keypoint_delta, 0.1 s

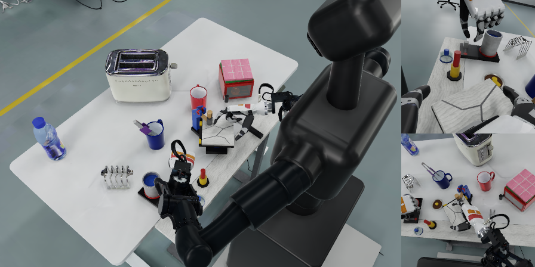R 89 992 746, -61 34 -72, -79 -17 59, 88, tips -15 79 203, -18 189 212, -23 117 143, -43 121 142, -62 127 142. L -50 1020 586, 0 100 0, 14 0 99, 32, tips 1 119 183, 6 177 185, 14 135 130, 34 139 128, 53 146 128. Camera 1135, 0 81 59, 100 0 0

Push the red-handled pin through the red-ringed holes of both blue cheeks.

R487495513501501499495500505t500501500i500500500 L500500500501500506500500494t500500500i500500500l500500500
